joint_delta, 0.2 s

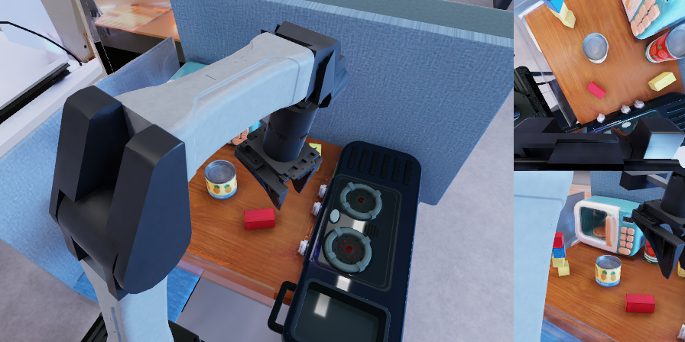R joints -15 105 96 -82 -9 -82, 312 -101 139, 2 16 -99, 92 -40 -5, 48. Camera 11 -168 592, 57 24 -79, 39 -92 0

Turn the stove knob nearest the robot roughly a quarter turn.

R511549491476570391499
